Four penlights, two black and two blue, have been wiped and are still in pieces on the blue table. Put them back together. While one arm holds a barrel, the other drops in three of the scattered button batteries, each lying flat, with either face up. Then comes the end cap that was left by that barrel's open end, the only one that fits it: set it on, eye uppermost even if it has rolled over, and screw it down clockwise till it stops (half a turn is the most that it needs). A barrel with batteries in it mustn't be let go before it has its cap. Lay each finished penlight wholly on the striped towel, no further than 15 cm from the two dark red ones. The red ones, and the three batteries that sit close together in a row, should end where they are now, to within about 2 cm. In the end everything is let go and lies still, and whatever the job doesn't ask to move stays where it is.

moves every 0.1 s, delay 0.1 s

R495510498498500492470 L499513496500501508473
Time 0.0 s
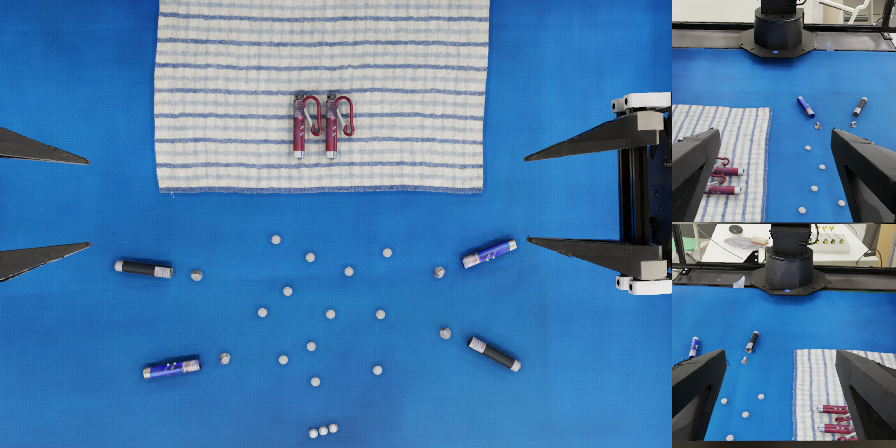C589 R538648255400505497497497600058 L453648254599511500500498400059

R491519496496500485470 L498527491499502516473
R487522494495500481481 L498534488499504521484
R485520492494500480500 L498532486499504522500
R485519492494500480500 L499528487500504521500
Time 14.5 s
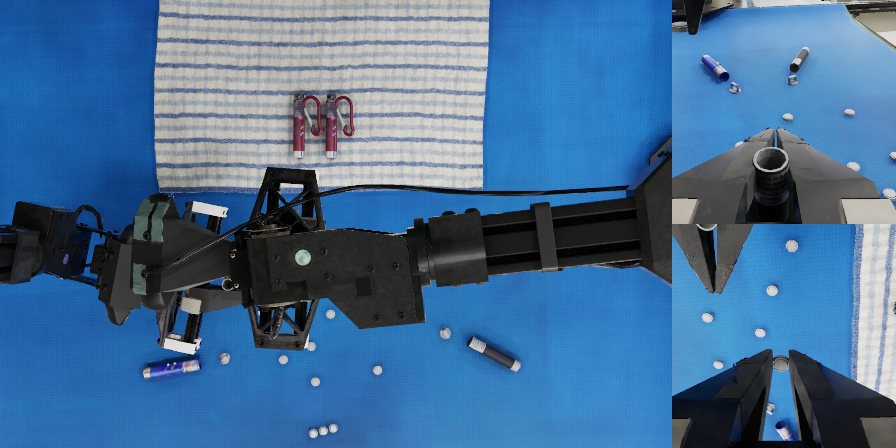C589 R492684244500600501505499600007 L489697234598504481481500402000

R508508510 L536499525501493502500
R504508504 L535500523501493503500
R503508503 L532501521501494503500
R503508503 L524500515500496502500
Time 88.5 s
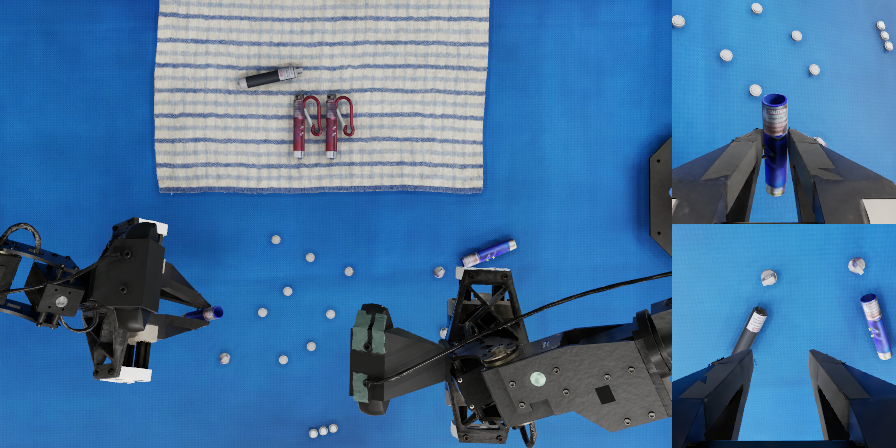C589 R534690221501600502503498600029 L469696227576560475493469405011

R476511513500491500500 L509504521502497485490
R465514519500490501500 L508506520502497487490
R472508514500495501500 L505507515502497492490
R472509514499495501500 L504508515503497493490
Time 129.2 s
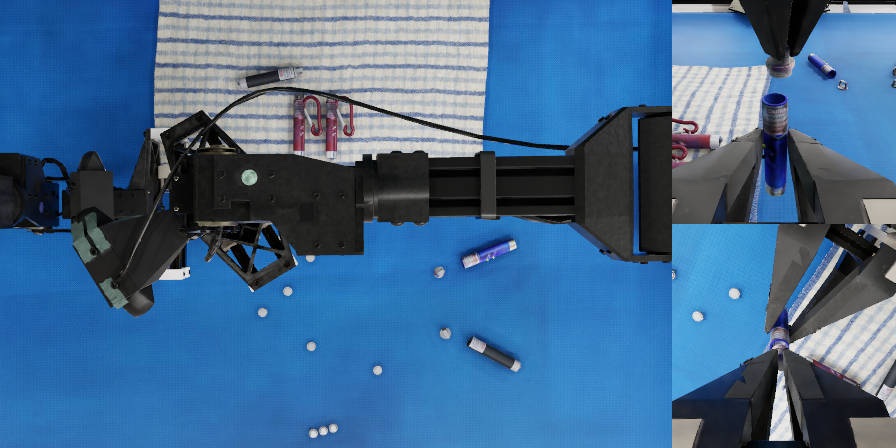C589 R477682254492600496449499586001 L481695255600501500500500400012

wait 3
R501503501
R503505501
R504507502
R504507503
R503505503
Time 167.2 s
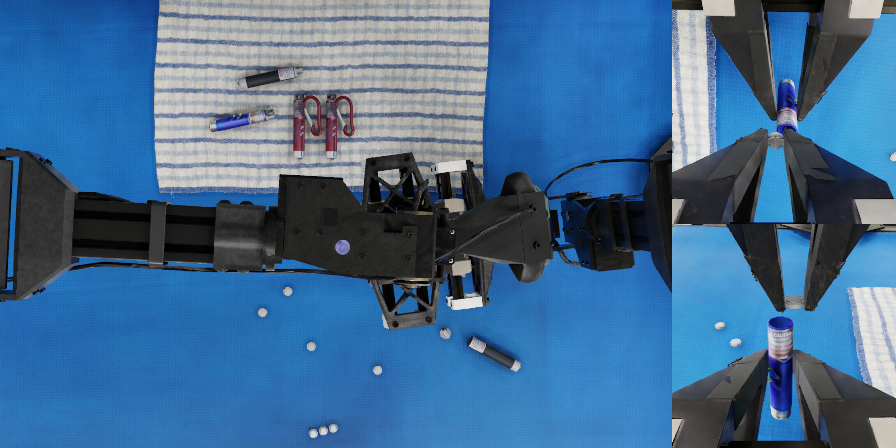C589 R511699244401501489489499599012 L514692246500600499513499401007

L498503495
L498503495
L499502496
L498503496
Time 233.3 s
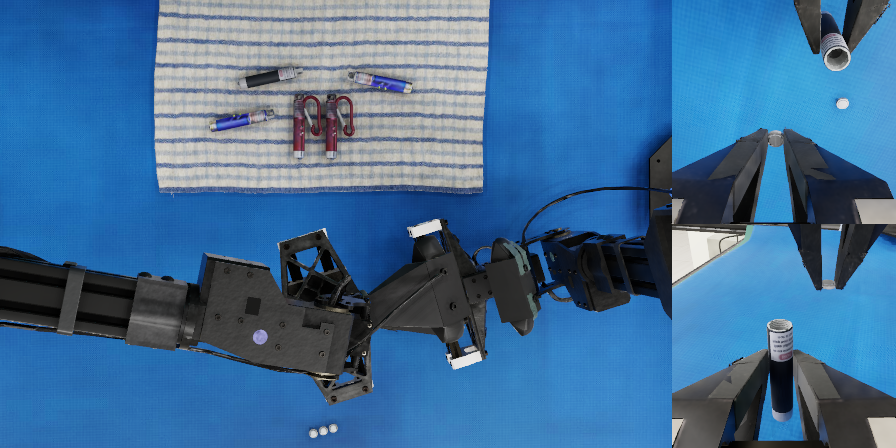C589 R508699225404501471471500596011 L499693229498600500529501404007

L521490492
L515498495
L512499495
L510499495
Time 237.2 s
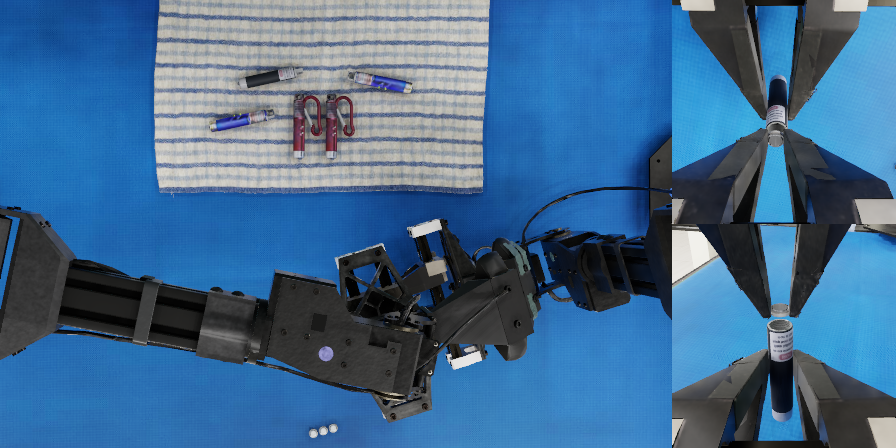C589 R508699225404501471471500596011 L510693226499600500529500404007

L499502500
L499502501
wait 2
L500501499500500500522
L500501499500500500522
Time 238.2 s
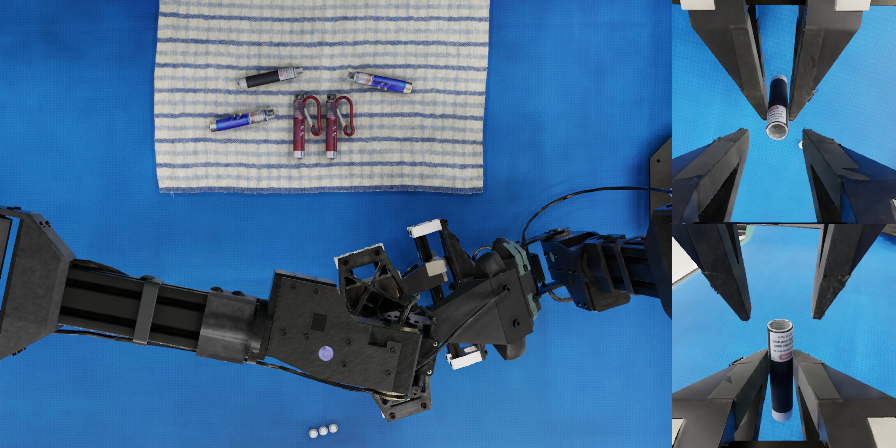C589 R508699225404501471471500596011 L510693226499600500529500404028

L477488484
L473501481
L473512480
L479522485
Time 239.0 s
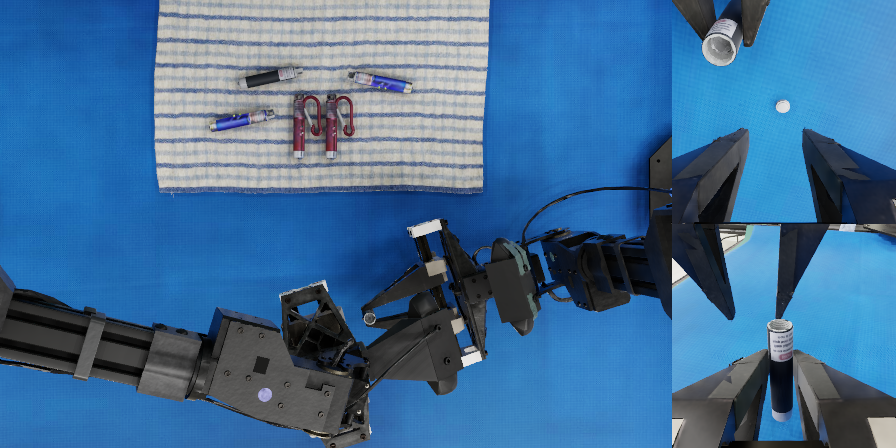C589 R508699225404501471471500596011 L497703217499600500529501404028

L496519497
L497519497
L497518498
L497517500
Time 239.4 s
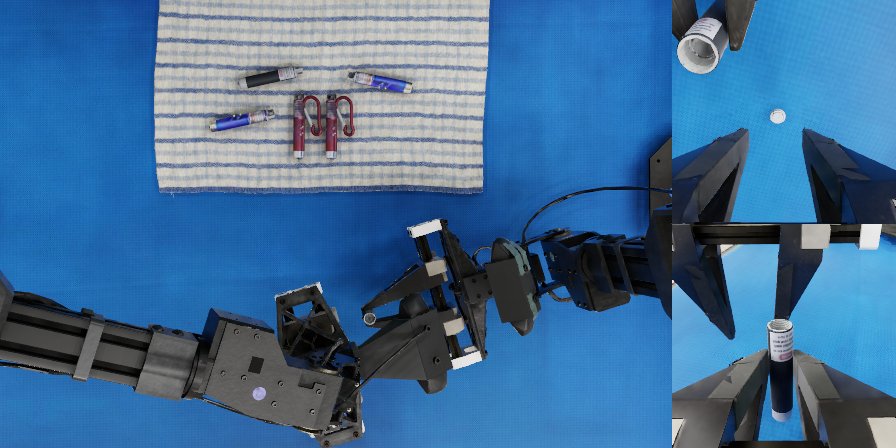C589 R508699225404501471471500596011 L496707216501600500529500404028

L497517501
L498516500
L498517500
L497517500
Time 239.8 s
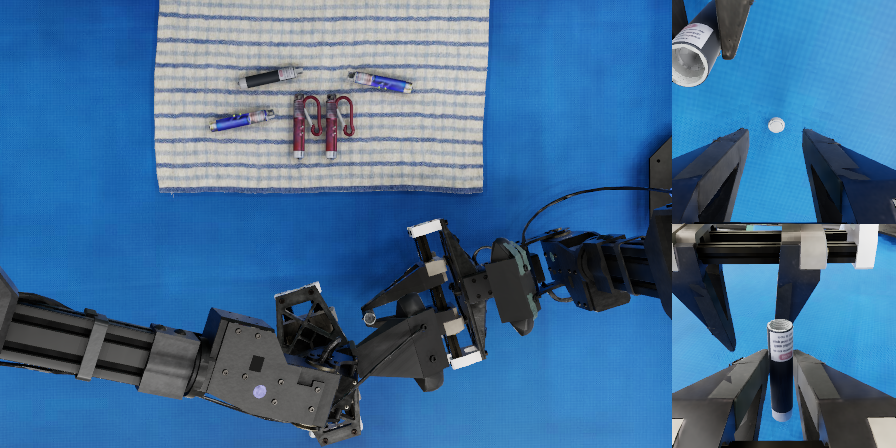C589 R508699225404501471471500596011 L496710216501600500529499404028

L498517500
L497515500
L497511500
L497509501
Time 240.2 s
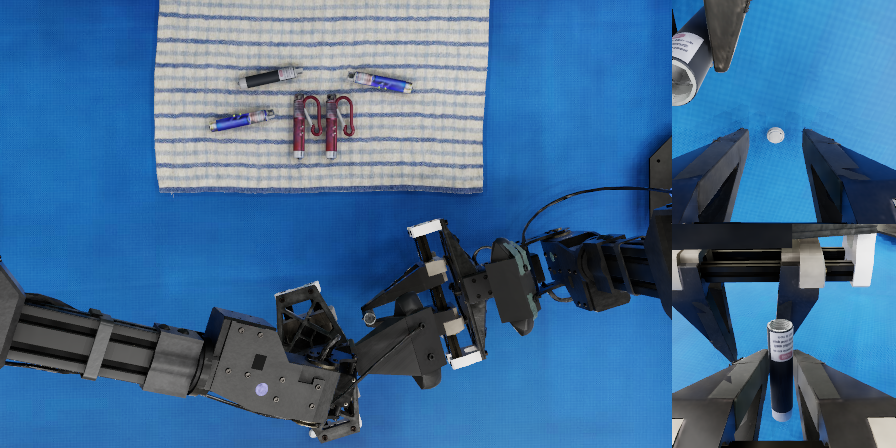C589 R508699225404501471471500596011 L496712216501600500529499404028

L498508500
L498508500
L498508500
L499505500
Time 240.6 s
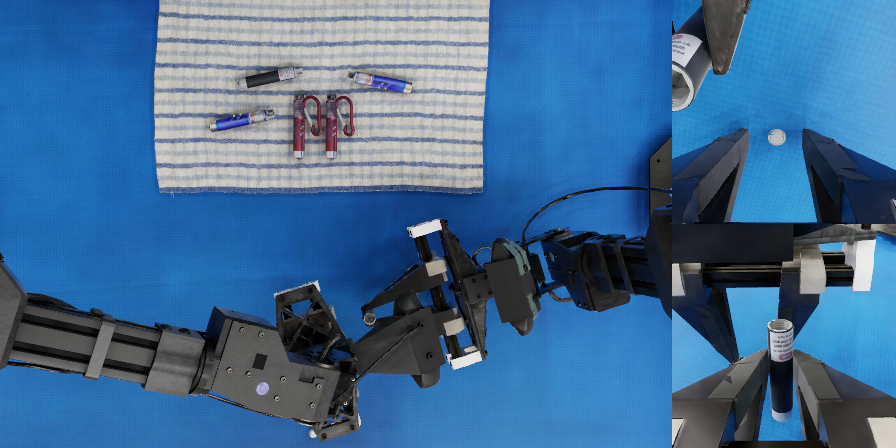C589 R508699225404501471471500596011 L496713216500600500529500404028

L499503500
L500502500
hold
hold
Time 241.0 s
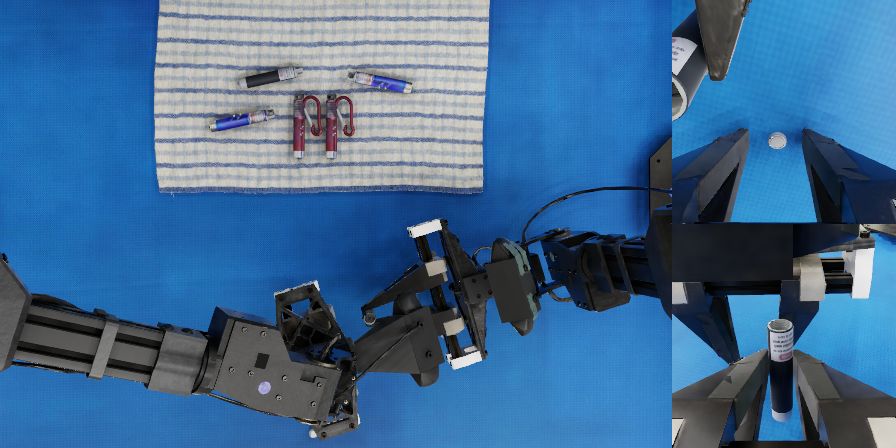C589 R508699225404501471471500596011 L495714216500600500529500404028

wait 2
L501500500500500500479
L500500500500500500479
L500500500500500500489
hold
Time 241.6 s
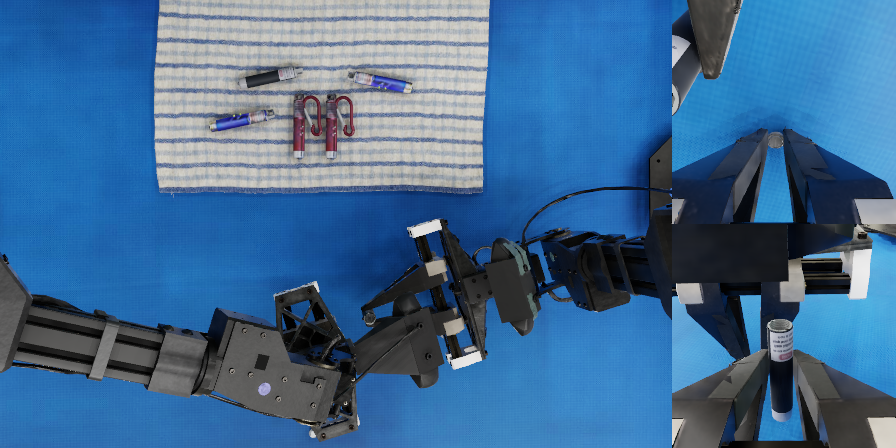C589 R508699225404501471471500596011 L495715216499600500529500404007

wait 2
L503478503
L506457504
L513440508
L521429511499499497500
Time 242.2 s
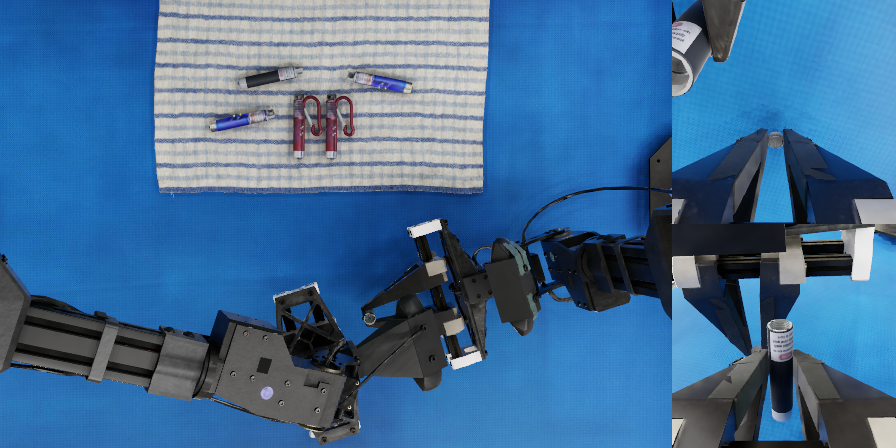C589 R508699225404501471471500596011 L495709216496600501529502404007

L529435518499499497500
L533443522499499497500
L527468520
L518489515
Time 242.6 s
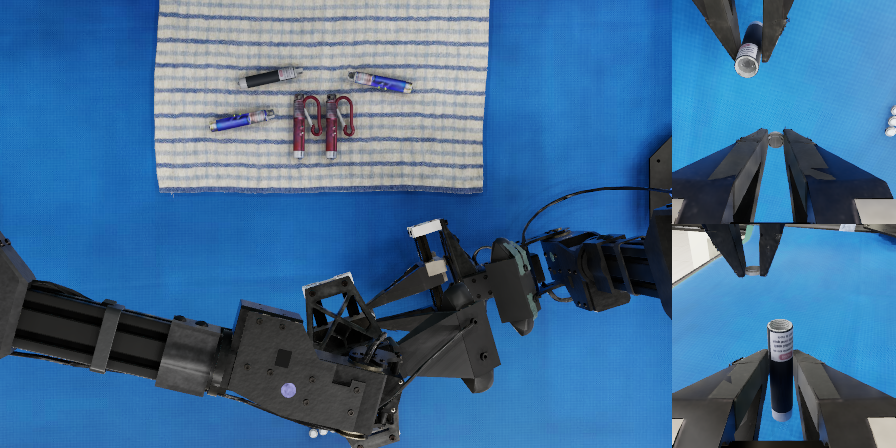C589 R508699225404501471471500596011 L504690221498600500529501404007

L512500510
L510500506
L509500506
L509499508
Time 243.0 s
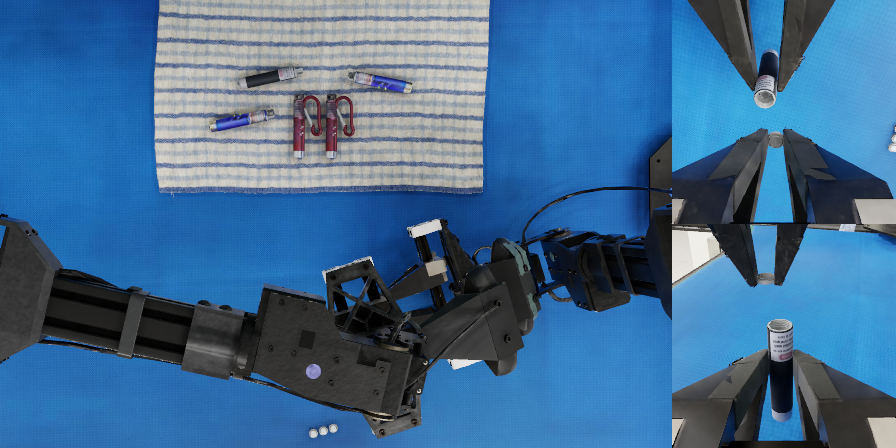C589 R508699225404501471471500596011 L508691224498600500529501404007

L509499507
L508498507
L506497506
L505496504
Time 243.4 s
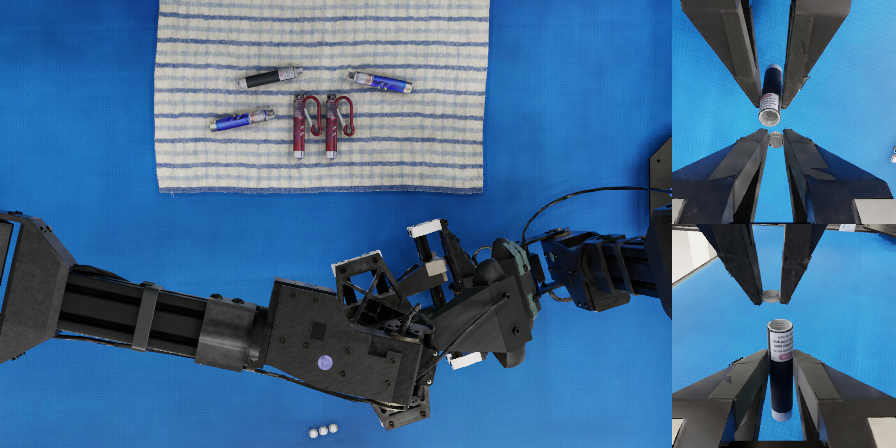C589 R508699225404501471471500596011 L509692225498600500530501404007

L504495504
L503496503
L502494504
L503495504
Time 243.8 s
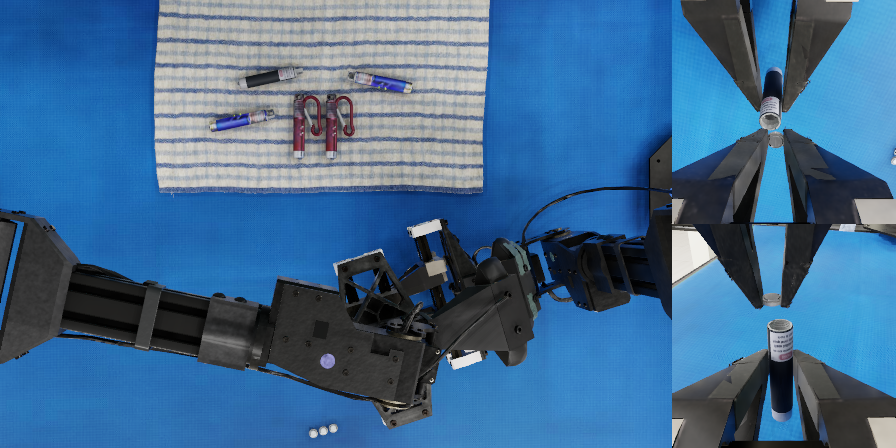C589 R508699225404501471471500596011 L510692225498600500529501404007

L502496503
L502496502
L501497501
L500496500
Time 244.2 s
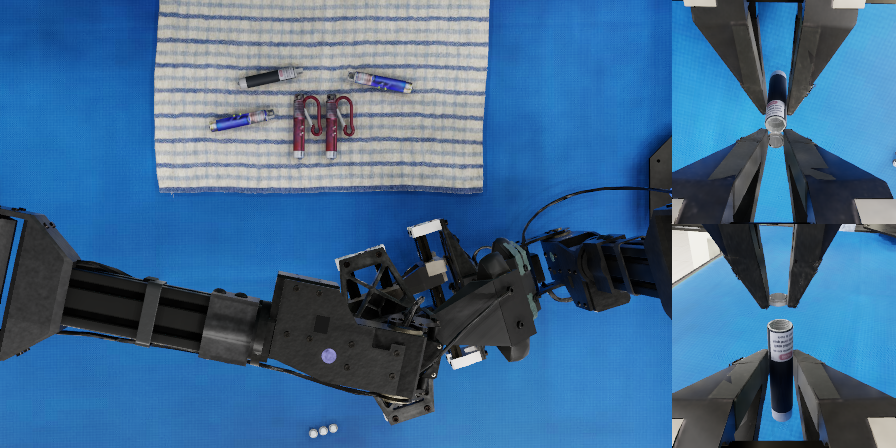C589 R508699225404501471471500596011 L510692226498600500530501404007

L500498500
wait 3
L500502500
L499505500
L498506501
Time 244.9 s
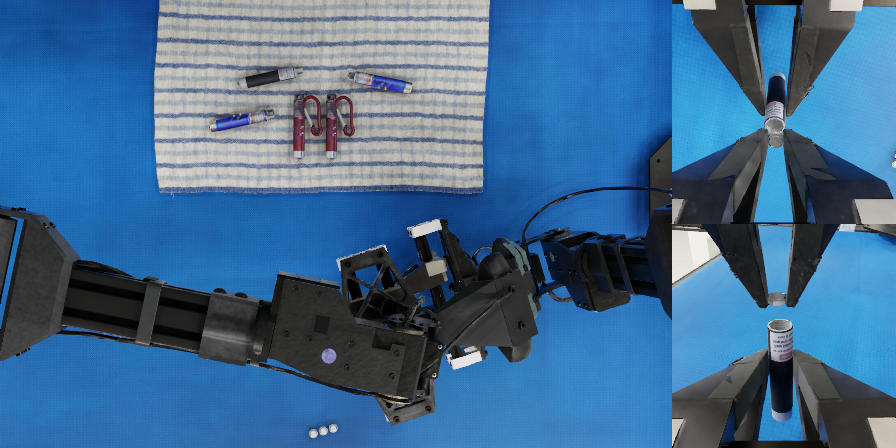C589 R508699225404501471471500596011 L511692226499600500530500404007

L498505501
hold
hold
L499498501
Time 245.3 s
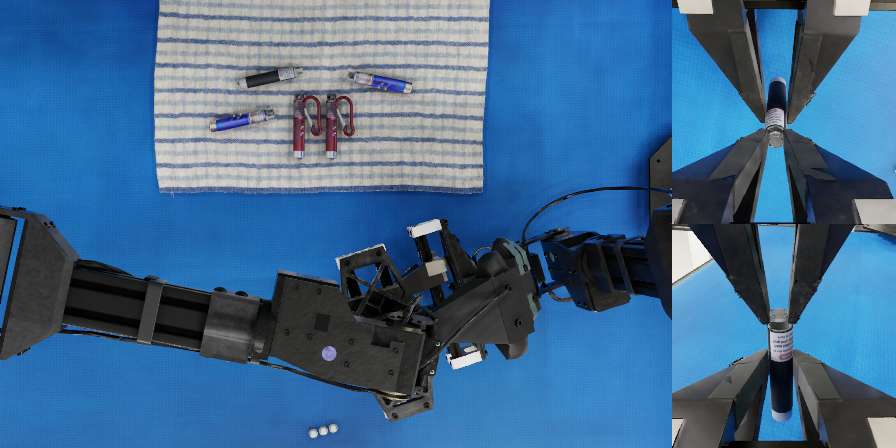C589 R508699225404501471471500596011 L511694226499600500530500404007

L498498500
hold
L500498500
hold
hold
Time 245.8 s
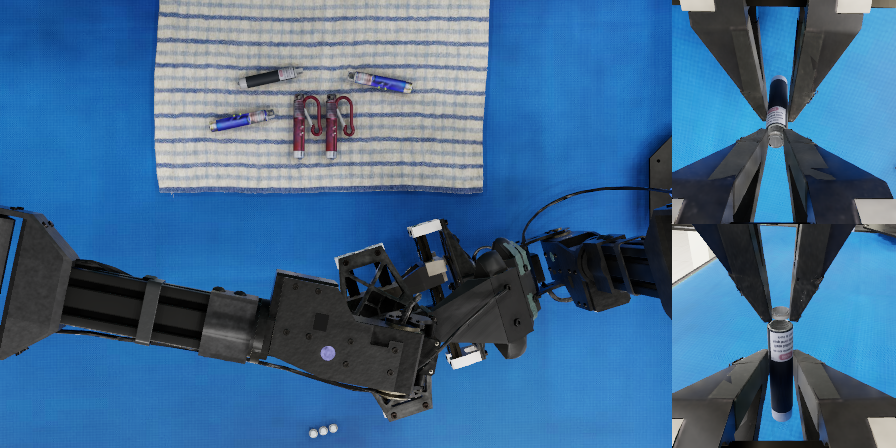C589 R508699225404501471471500596011 L510693226499600500530501404007

hold
L500499500500500500522
L500500500500500500522
L500499500500500500514
hold
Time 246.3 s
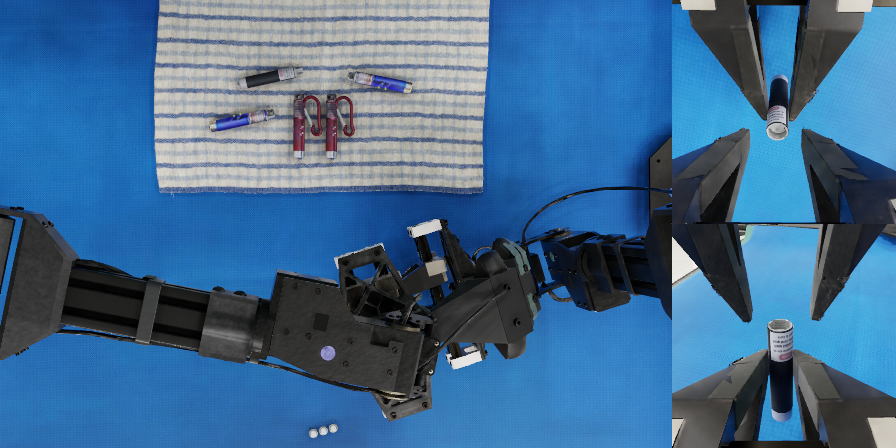C589 R508699225404501471471500596011 L510693226498600500529501404027

L502490496500503499500
L505481494500505498500
R500500515500504500490 L506484491500509498500
R498498531500509500490 L507493486501512497500
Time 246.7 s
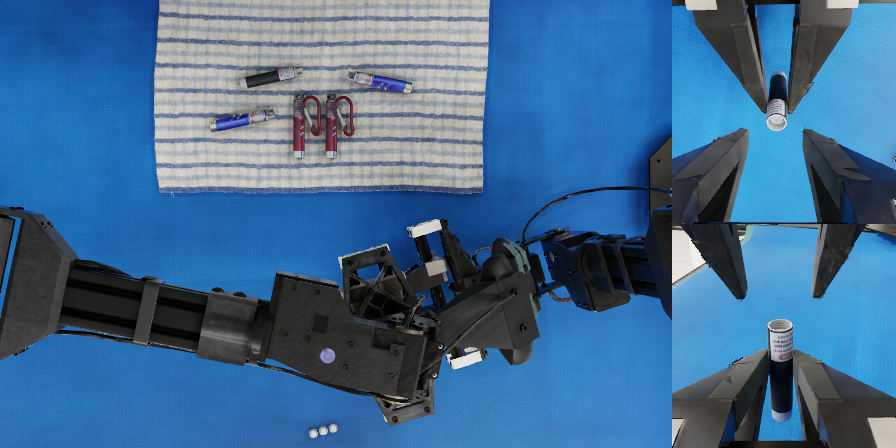C589 R508699225404501471471500596011 L511689226500600500526500403028

R498498543500512500490 L507502485501514498500
R499497533500509500490 L504506485501510499500
R501497532500508500490 L504510486501510500500
R501496536500509500490 L506510486502512499500
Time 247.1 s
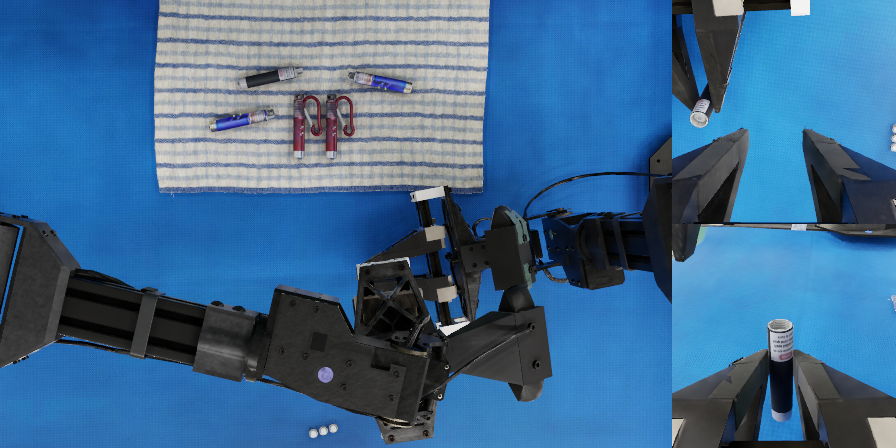C589 R507699236402501482482500598011 L514685223504600500513500401028

R500496544500512501490 L508511484502514499500
R500497533500509501490 L505510486501510500500
R501497532500509500490 L505511486501510500500
R501497535500509500490 L506513488502512499500
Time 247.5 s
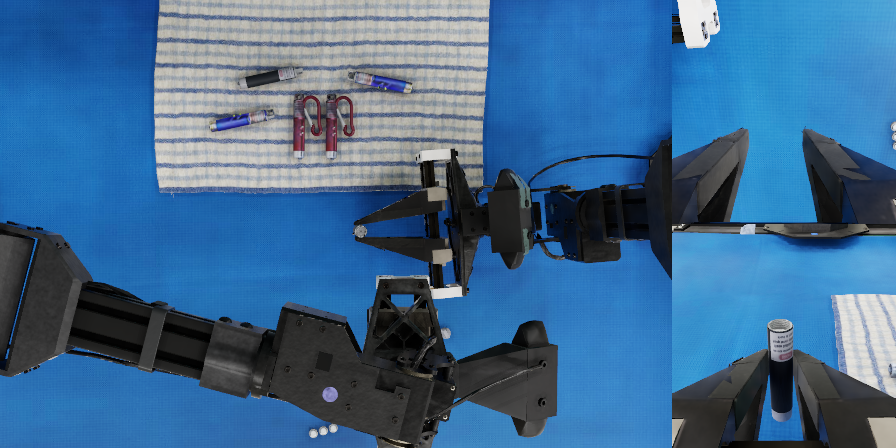C589 R506698248400501493493500600011 L516685220507600501499501400028

R501498544500511499490 L507511486501514498500
R501498533500509500490 L505512487501510499500
R502499516500505499490 L507513487501513499500
R501499503 L510515487502517498500
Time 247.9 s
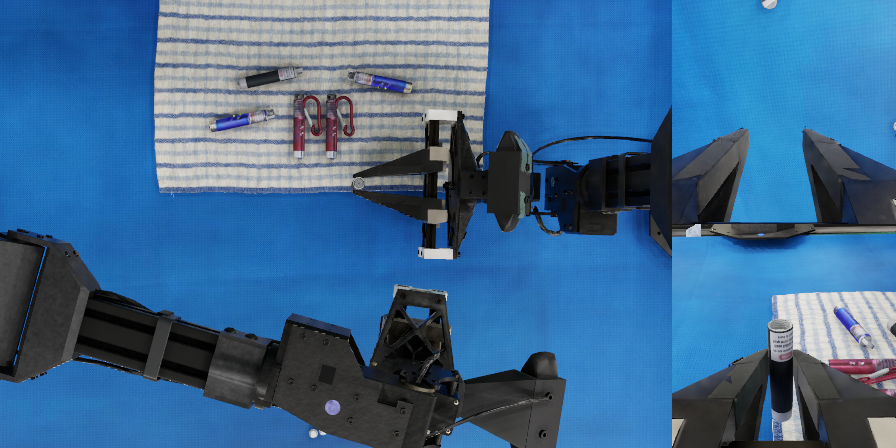C589 R505698260400501504504500600011 L518686218510600501485503401028

L513518488502521497500
R502500499 L513521488502522497500
R502499499 L514522492502522496500
L514524495502521496500
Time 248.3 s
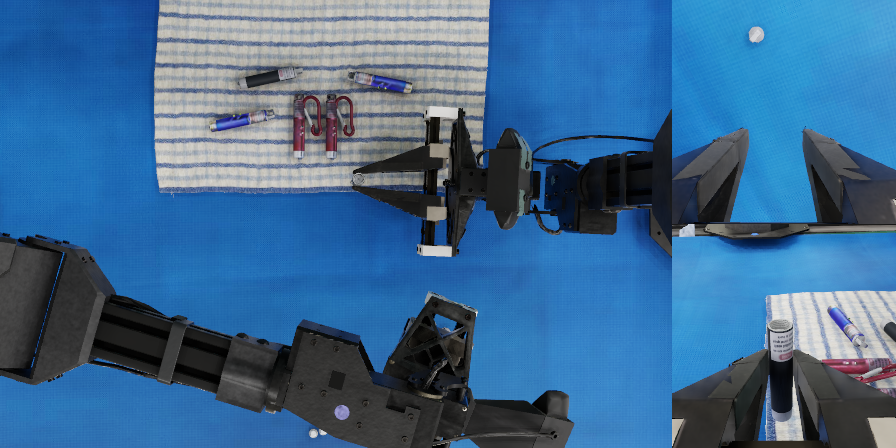C589 R505698261400501505505500600011 L523689216514599501461506408028

R501499498 L514525497501521496500
L512531500502521498500
L512532504502521498500
L513533507502520498500
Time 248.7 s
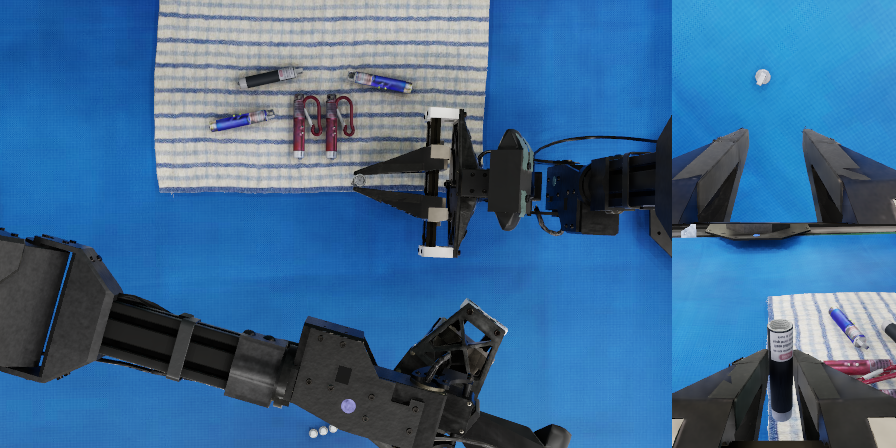C589 R506697261400501505505500600011 L528693215521598498437512423028

L512532506501520498500
L510533505501520498500
L506534503501513500500
L503534501500505501500
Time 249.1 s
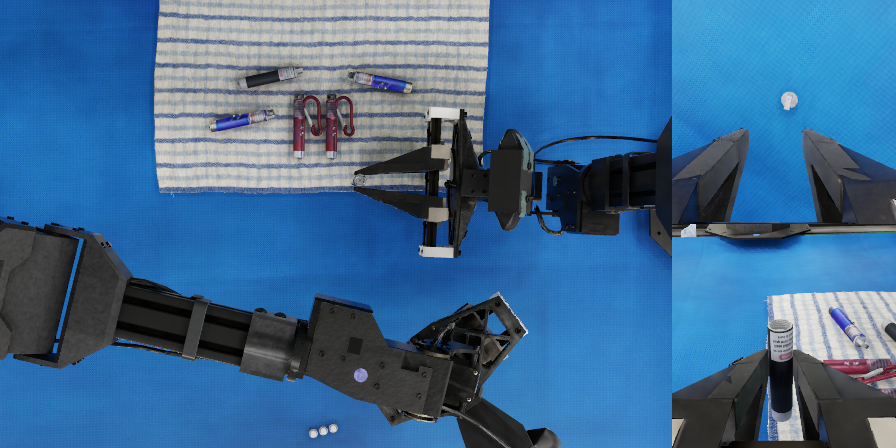C589 R506697261400501505505500600011 L532699218525597495421517442028

L500532500
L499529499
L498524498
L498523499
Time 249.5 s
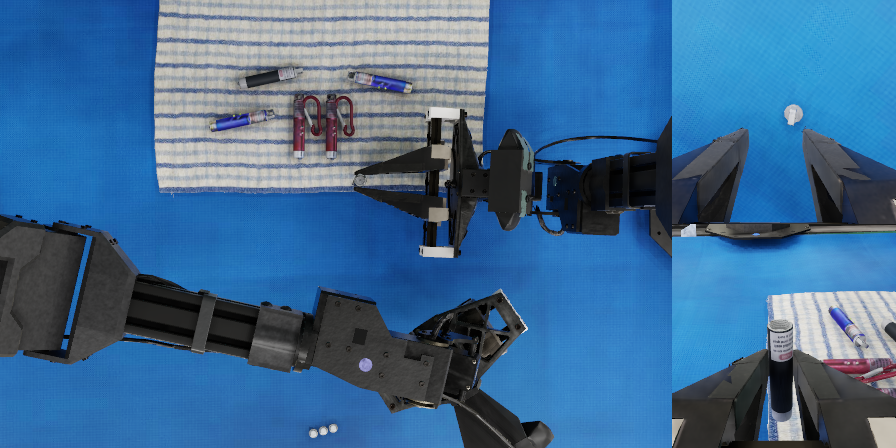C589 R506697261400501505505500600011 L533705218525597495419518444028

L498522499
L497524500
L496524499
L497523499
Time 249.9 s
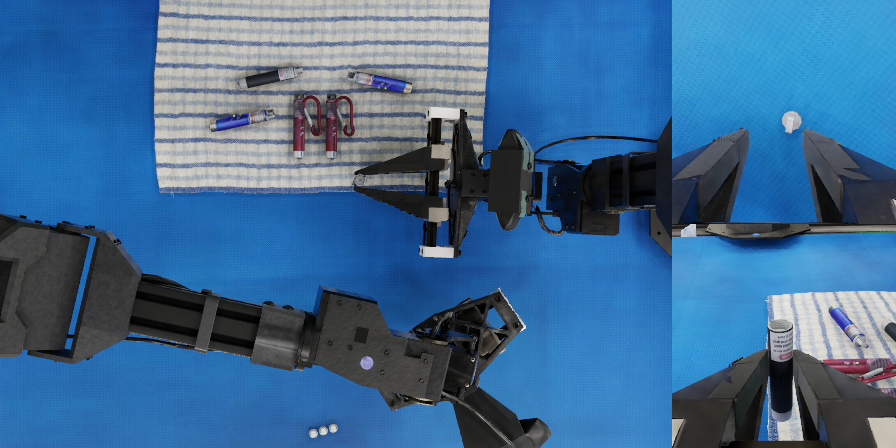C589 R506697261400501505505500600011 L533707218525597494419518444028

L497519498
L497517500
L497515500
L497515499
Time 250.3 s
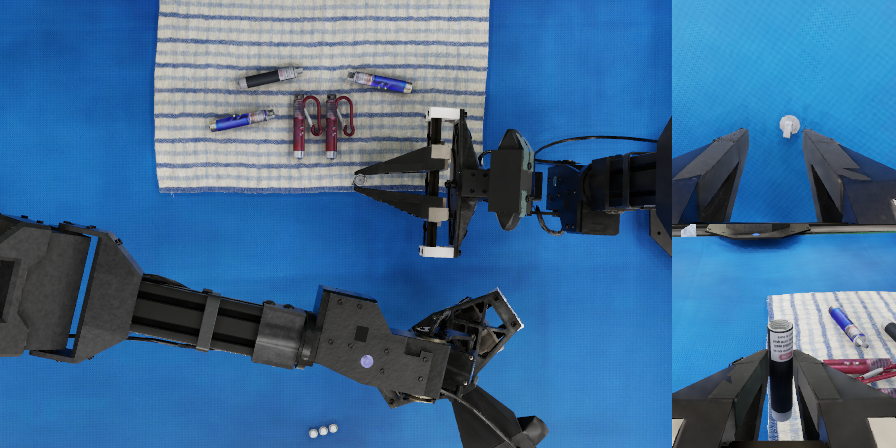C589 R506697261400501505505500600011 L533709218525597494419518444028

L497515499
L497512500
L498507499
L499503500
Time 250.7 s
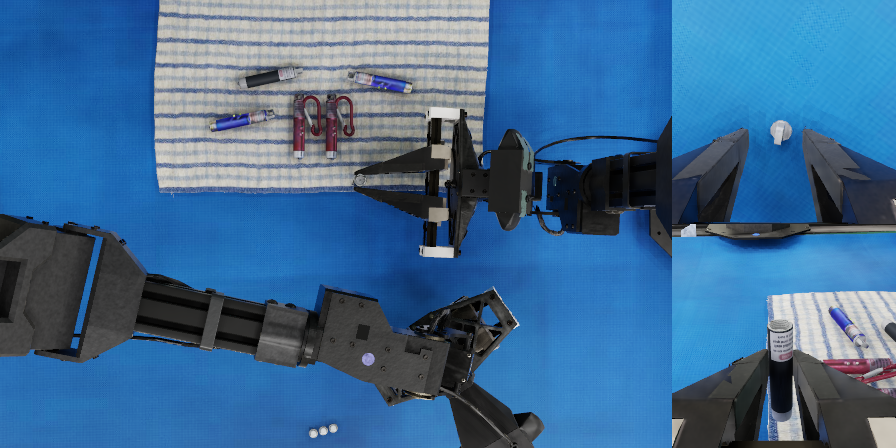C589 R506697261400501505505500600011 L532712218523597494419516444028

hold
hold
hold
L500500499500501500472
L500500499500501500472
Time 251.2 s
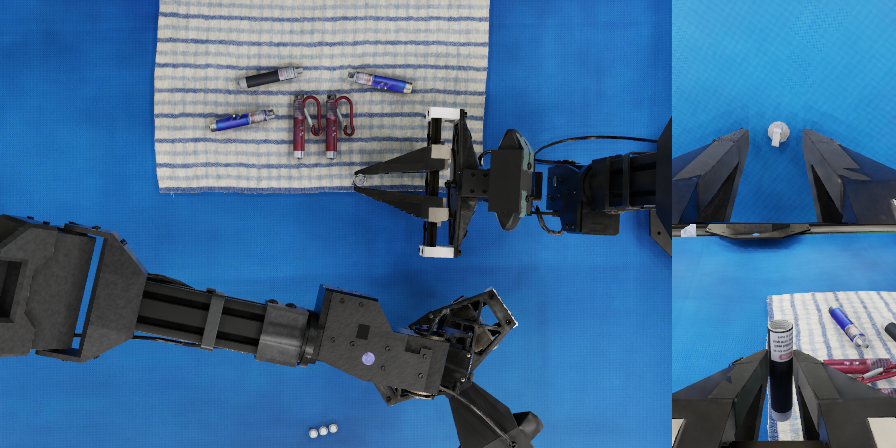C589 R506697261400501505505500600011 L532713218523597494419516444022

L501499499500501500485
hold
hold
hold
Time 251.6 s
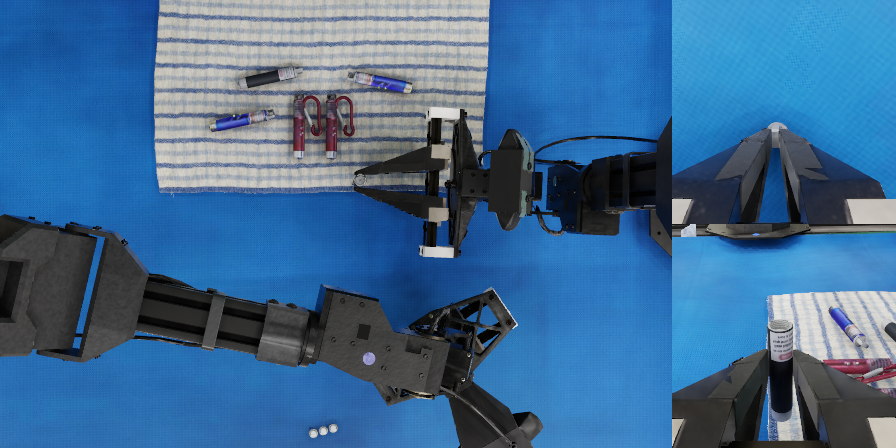C589 R506697261400501505505500600011 L532713218523597494418516444003

L497484504500497500498
L493468507499494500498
L489464509498487499498
L489463511497481498498
